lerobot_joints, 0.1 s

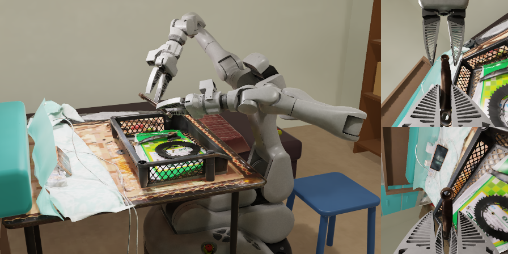R joints 86 -56 -112 -135 -127 32 -41, 451 32 249, 53 51 -68, -56 -39 -73, 55. L joints 153 70 -102 -153 -55 17 -16, 437 105 215, 73 -65 -22, -56 -39 -73, 24. Camera 879 1625 720, -32 -88 -34, -94 34 0
{"right_j1.pos": 85.9, "right_j2.pos": -55.8, "right_j3.pos": -112.2, "right_j4.pos": -135.0, "right_j5.pos": -126.9, "right_j6.pos": 32.4, "right_j7.pos": -41.5, "right_grip.pos": 46, "left_j1.pos": 152.7, "left_j2.pos": 69.8, "left_j3.pos": -101.5, "left_j4.pos": -152.7, "left_j5.pos": -54.9, "left_j6.pos": 17.1, "left_j7.pos": -16.0, "left_grip.pos": 20}

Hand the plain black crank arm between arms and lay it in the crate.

{"right_j1.pos": 87.8, "right_j2.pos": -56.8, "right_j3.pos": -111.5, "right_j4.pos": -135.0, "right_j5.pos": -126.1, "right_j6.pos": 32.7, "right_j7.pos": -43.7, "right_grip.pos": 47, "left_j1.pos": 152.7, "left_j2.pos": 69.8, "left_j3.pos": -101.5, "left_j4.pos": -152.7, "left_j5.pos": -54.9, "left_j6.pos": 17.1, "left_j7.pos": -16.0, "left_grip.pos": 12}
